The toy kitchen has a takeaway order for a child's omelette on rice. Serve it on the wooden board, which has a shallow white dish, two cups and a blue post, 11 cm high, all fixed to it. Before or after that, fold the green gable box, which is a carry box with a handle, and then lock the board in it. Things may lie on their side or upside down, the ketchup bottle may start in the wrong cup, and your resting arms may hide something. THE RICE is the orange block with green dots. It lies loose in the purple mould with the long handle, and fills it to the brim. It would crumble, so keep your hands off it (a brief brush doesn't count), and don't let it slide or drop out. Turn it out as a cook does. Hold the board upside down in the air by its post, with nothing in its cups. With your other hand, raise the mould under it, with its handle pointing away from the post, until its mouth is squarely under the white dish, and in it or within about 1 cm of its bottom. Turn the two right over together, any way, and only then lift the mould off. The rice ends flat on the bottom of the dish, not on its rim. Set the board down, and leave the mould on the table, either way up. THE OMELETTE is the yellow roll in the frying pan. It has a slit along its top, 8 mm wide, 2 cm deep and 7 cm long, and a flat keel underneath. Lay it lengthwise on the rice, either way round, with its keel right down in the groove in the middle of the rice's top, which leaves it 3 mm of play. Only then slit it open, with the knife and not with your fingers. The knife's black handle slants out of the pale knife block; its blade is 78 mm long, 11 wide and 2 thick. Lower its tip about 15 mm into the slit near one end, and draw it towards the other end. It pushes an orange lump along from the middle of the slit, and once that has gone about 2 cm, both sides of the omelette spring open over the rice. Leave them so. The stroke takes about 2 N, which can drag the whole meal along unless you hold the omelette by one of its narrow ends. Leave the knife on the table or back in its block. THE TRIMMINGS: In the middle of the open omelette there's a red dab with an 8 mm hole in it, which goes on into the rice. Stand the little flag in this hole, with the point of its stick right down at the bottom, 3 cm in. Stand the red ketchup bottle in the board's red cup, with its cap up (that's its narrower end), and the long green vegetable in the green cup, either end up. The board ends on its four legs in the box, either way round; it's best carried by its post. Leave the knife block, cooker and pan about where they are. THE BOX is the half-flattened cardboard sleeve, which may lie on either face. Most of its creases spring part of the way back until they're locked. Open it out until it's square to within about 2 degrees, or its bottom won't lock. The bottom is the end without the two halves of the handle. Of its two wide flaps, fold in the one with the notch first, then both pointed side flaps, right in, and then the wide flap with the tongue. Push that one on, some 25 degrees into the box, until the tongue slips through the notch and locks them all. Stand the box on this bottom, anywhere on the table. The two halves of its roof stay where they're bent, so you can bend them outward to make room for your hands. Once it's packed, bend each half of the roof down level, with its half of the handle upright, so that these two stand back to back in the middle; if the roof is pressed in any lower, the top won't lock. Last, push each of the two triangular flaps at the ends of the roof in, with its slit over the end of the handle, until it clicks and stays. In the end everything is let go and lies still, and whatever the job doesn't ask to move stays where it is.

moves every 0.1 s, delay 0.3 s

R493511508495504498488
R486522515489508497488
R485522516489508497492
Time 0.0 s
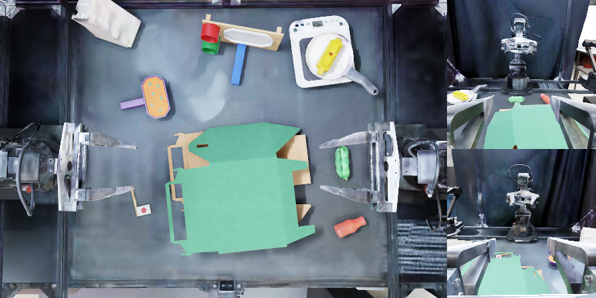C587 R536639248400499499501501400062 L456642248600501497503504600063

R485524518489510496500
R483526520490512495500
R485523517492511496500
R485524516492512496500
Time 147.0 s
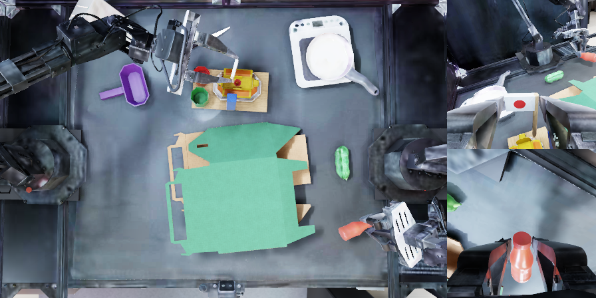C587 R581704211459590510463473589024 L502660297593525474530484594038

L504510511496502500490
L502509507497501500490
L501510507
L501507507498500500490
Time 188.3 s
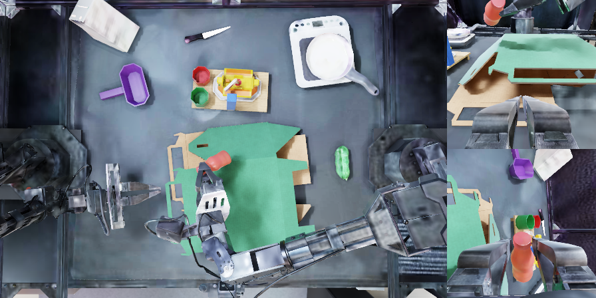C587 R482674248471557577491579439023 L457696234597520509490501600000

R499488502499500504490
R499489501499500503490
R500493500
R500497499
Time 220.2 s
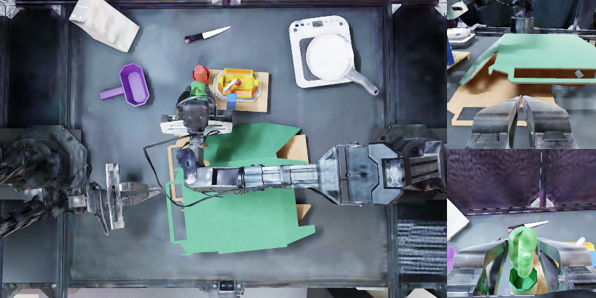C587 R481682295498534594400494500029 L457697234597520509490501600000

R501515501
R501519501
R501521501
R500523501501500497490
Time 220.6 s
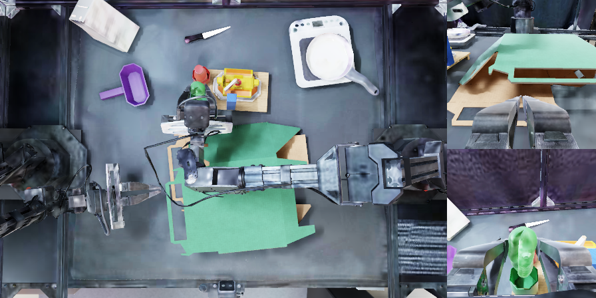C587 R481683295498534594400492500029 L457697234597520509490501600000

R501523501501500497490
R501521501501500497490
R501520500501500497490
R501520500
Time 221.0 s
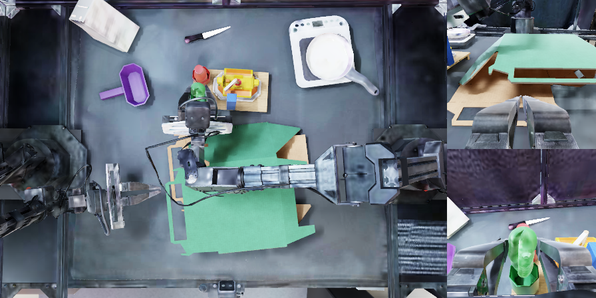C587 R481686296497534594400492500029 L457697234597520509490501600000

R501519500
R501518500
R501516500
R501516500
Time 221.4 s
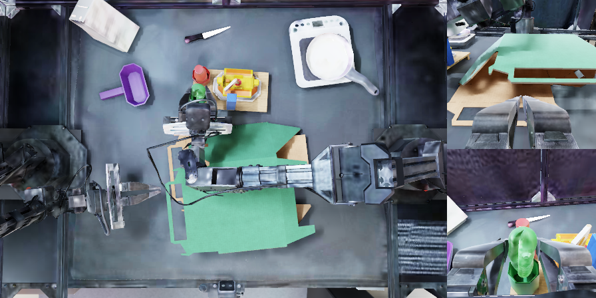C587 R481688296498533594400492500029 L457697234597520509490501600000

R502516500
R502517500499500497524
R502516501499500497524
R502515500499501497517
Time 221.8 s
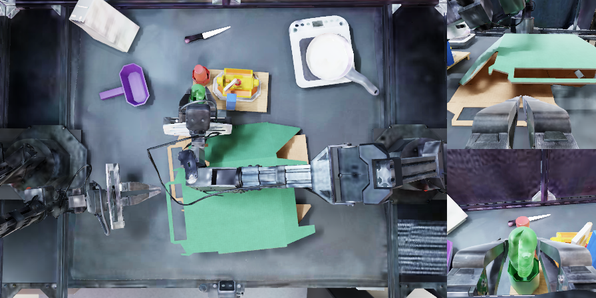C587 R480689295497533595400492500029 L457697234597520509490501600000

R503514501500501497500
R502510501
R500504501
R501502501
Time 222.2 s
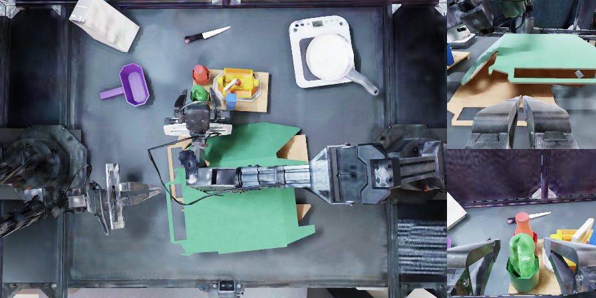C587 R481691295498533594400493500051 L457697234597520509490501600000

hold
hold
hold
hold
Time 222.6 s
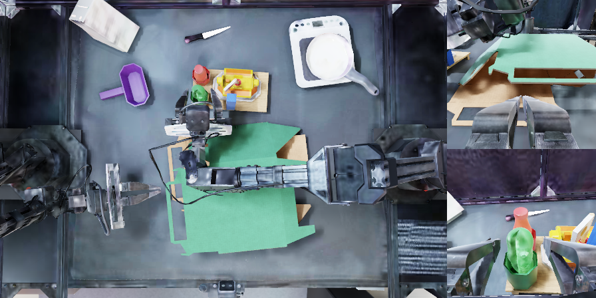C587 R481693295498533594400494500051 L457697234597520509490501600000

hold
R499491488
R500482476
R499472462499497500500
R497464453498494500500
R500463454497488500500
R504467457496483498500
R506475463495479496460
